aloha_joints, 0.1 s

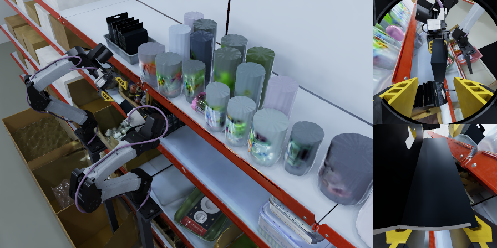R joints 10 28 32 -35 -58 -58, 141 -66 235, 31 91 -27, 86 -14 49, 30. L joints -11 48 69 -75 54 87, 123 70 316, 18 -86 -48, -83 13 -54, 67. Camera -344 -961 1118, 47 58 -67, 77 -63 0
[-0.191, 0.840, 1.209, -1.317, 0.936, 1.510, 0.71, 0.171, 0.493, 0.562, -0.610, -1.012, -1.010, 0.32]

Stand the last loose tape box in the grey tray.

[-0.197, 0.843, 1.197, -1.362, 0.943, 1.509, 0.72, 0.170, 0.496, 0.559, -0.605, -1.017, -1.007, 0.00]
